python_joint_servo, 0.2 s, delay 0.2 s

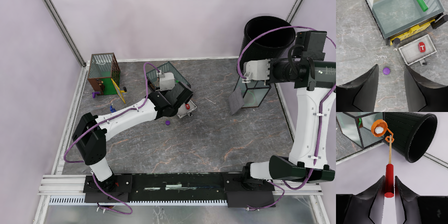R joints -8 78 111 -79 -12 -98, 308 -349 399, 70 12 -71, 71 3 71, 13. L joints -53 99 81 -38 -44 -48, 328 33 185, 80 10 -59, 14 -99 4, 38. Camera -176 1 949, 50 4 -86, 0 -100 -4
right.servo_j([-0.132, 1.369, 1.929, -1.380, -0.204, -1.705])
right.gripper.move(0.013)
left.servo_j([-0.931, 1.728, 1.412, -0.657, -0.772, -0.843])
left.gripper.move(0.038)

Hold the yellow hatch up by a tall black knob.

right.servo_j([-0.135, 1.364, 1.958, -1.398, -0.224, -1.730])
right.gripper.move(0.000)
left.servo_j([-0.937, 1.817, 1.461, -0.633, -0.808, -0.827])
